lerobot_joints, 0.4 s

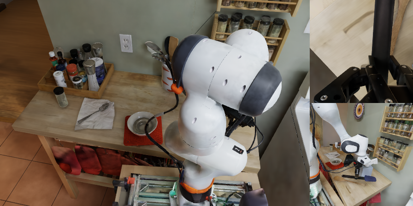R joints -24 -24 -10 -168 -5 147 12, 280 -179 115, 2 0 -100, 68 73 1, 28. Camera -449 115 964, 70 5 -71, 8 -100 0
{"j1.pos": -24.2, "j2.pos": -23.7, "j3.pos": -10.4, "j4.pos": -168.3, "j5.pos": -5.0, "j6.pos": 146.8, "j7.pos": 12.4, "grip.pos": 31}

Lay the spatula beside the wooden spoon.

{"j1.pos": -24.3, "j2.pos": -7.7, "j3.pos": -12.8, "j4.pos": -165.5, "j5.pos": -2.5, "j6.pos": 158.7, "j7.pos": 14.6, "grip.pos": 0}
